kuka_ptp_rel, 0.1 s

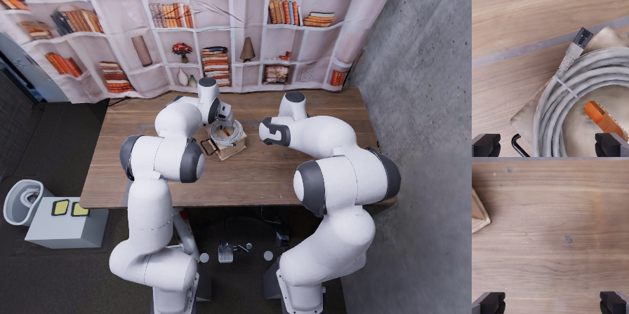R joints 12 7 -9 -133 2 139 47, 516 -213 191, 0 0 -100, 1 -100 0, 77. L joints -14 32 1 -101 -1 134 48, 644 99 148, 0 0 -100, -26 -97 0, 75. Camera -115 7 1162, 50 -1 -87, -3 -100 0

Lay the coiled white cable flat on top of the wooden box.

R: GRIP(78.0)
L: PTP_REL {A1 0.19, A2 -4.00, A3 0.00, A4 -2.70, A5 0.11, A6 -1.31, A7 0.12}
L: GRIP(77.7)
